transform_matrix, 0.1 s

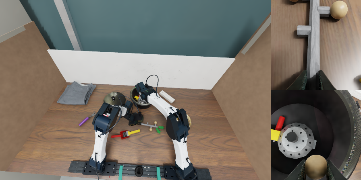R 481 -42 163, 59 -19 -79, -28 -96 2, 23. L 323 6 15, -10 -73 -67, -99 14 -1, 14. Camera -84 45 882, 67 1 -74, 5 -100 2
right matrix: 0.761 -0.277 0.587 0.481 -0.206 -0.961 -0.187 -0.042 0.615 0.022 -0.788 0.163; gripper: 0.023
left matrix: -0.100 -0.990 -0.102 0.323 -0.665 0.143 -0.733 0.006 0.740 -0.006 -0.672 0.015; gripper: 0.014

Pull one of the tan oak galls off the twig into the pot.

right matrix: 0.740 -0.294 0.605 0.497 -0.213 -0.956 -0.203 -0.036 0.638 0.021 -0.770 0.159; gripper: 0.009
left matrix: -0.094 -0.990 -0.108 0.320 -0.689 0.143 -0.710 0.010 0.718 0.007 -0.696 0.005; gripper: 0.000
